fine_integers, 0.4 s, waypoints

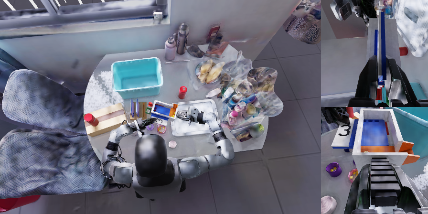R 286 -143 172, 32 89 -32, 94 -34 -1, 22. L 266 -4 178, 31 -94 -12, 3 14 -99, 8. Camera -21 -20 1068, 37 -2 -93, -8 -100 -1
28610,-14261,17200,-17308,-12101,-12414,2204,26593,-404,17832,-2635,21624,-18965,814

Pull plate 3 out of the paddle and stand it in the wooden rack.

28665,-14311,17195,-17333,-12083,-12437,0,25507,31,17738,-2526,21744,-18948,444
